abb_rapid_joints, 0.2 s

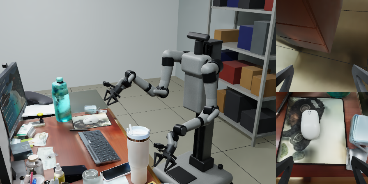R joints -6 -9 11 -122 -6 84 5, 605 -269 116, 68 -21 -71, -29 -96 0, 89. L joints 5 13 1 -96 0 41 0, 593 281 -103, 73 13 -67, 0 -98 -20, 89. Torso joints 520. Base. Camera 1478 1277 828, -56 -76 -34, -81 59 0
T_ROB_R: MoveAbsJ [-6.4,-9.0,11.1,-122.4,-6.1,84.1,5.2], vmax, fine, tool0;
T_ROB_R: g_MoveTo 88.7;
T_ROB_L: MoveAbsJ [4.8,13.4,0.5,-96.4,-0.1,41.2,0.0], vmax, fine, tool0;
T_ROB_L: g_MoveTo 89.0;
Set_torso [520.0];
Set_base [0.0,0.0,0.0];

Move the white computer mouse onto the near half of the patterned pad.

Set_base [9.6,-0.3,0.8];
